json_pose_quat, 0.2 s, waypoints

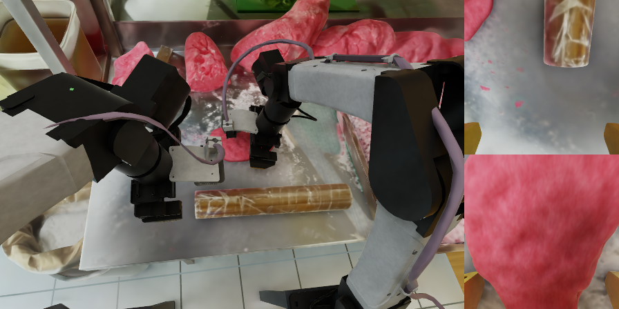R 365 -111 13, 4 20 -98, 99 -11 1, 90. L 233 70 137, 14 -16 -98, -99 0 -14, 89. Camera 58 5 561, 45 -9 -89, -10 -99 5
{"right": {"position": [0.365, -0.111, 0.013], "rotation": [0.062, -0.742, -0.662, -0.080], "gripper": 0.090}, "left": {"position": [0.233, 0.070, 0.137], "rotation": [0.009, 0.700, -0.706, 0.106], "gripper": 0.089}}

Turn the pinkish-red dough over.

{"right": {"position": [0.355, -0.113, 0.002], "rotation": [0.067, -0.737, -0.668, -0.070], "gripper": 0.050}, "left": {"gripper": 0.090}}
